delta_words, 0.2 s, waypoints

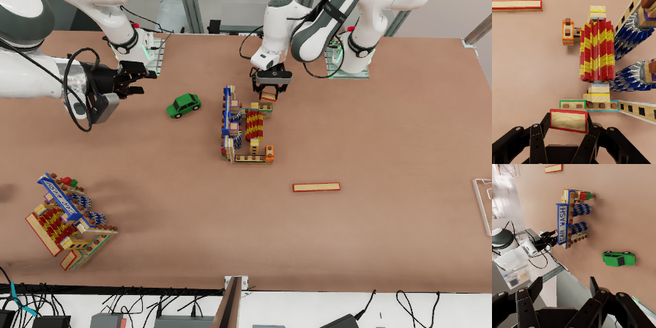R -282 562 440, 59 66 45, -71 70 -9, 82. L 94 815 568, -2 97 -26, -100 -2 1, 64. Camera 935, 0 95 32, 100 0 0

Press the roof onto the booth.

R tipaway 0 open 1 L left 7 down 12 near 3 tipright 1 close 40
